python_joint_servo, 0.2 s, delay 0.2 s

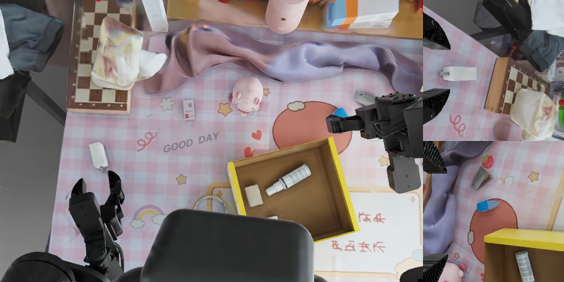R joints -40 -71 59 -117 72 -50 43, 361 -275 194, 29 9 -95, -30 95 -1, 105. L joints 50 22 -13 -114 27 -1 35, 209 279 79, 72 24 -65, 31 -95 0, 56. Camera 118 18 1263, 16 1 -99, 4 -100 0
right.servo_j([-0.703, -1.245, 1.038, -2.051, 1.262, -0.881, 0.754])
right.gripper.move(0.105)
left.servo_j([0.868, 0.382, -0.234, -1.994, 0.475, -0.024, 0.609])
left.gripper.move(0.056)

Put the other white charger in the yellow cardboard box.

right.servo_j([-0.734, -1.236, 1.026, -2.007, 1.264, -0.919, 0.723])
left.servo_j([0.865, 0.389, -0.238, -1.993, 0.477, -0.026, 0.611])
